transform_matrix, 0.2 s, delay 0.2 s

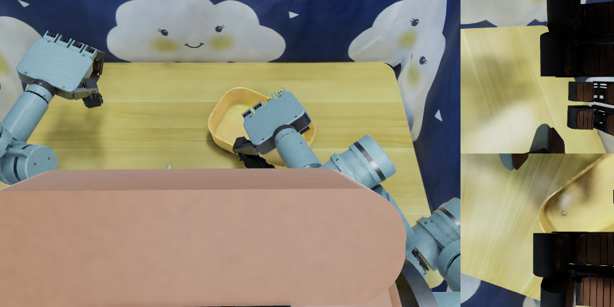R 365 -116 137, -30 -41 -86, -95 14 27, 113, tips -75 -53 120, -110 -180 110, -86 -193 106, -14 -81 61, 5 -92 51. L 508 274 167, 2 15 -99, 100 9 4, 21, tips -72 82 101, -70 109 105, -48 122 106, -12 82 60, 8 91 52. Camera 8 -14 846, 44 -2 -90, -1 -100 1
right matrix: -0.016 -0.953 -0.304 0.365 -0.903 0.144 -0.405 -0.116 0.430 0.268 -0.862 0.137; gripper: 0.113; thumb: -0.075 -0.053 0.120; index: -0.110 -0.180 0.110; middle: -0.086 -0.193 0.106; ring: -0.014 -0.081 0.061; little: 0.005 -0.092 0.051
left matrix: -0.097 0.995 0.021 0.508 0.984 0.093 0.154 0.274 0.151 0.036 -0.988 0.167; gripper: 0.021; thumb: -0.072 0.082 0.101; index: -0.070 0.109 0.105; middle: -0.048 0.122 0.106; ring: -0.012 0.082 0.060; little: 0.008 0.091 0.052

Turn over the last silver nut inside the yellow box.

right matrix: -0.075 -0.921 -0.382 0.352 -0.882 0.240 -0.405 -0.135 0.465 0.307 -0.831 0.131; gripper: 0.129; thumb: -0.076 -0.049 0.122; index: -0.116 -0.190 0.104; middle: -0.092 -0.203 0.100; ring: -0.014 -0.081 0.062; little: 0.005 -0.092 0.052
left matrix: -0.098 0.995 0.021 0.508 0.984 0.094 0.154 0.274 0.151 0.036 -0.988 0.167; thumb: -0.072 0.082 0.100
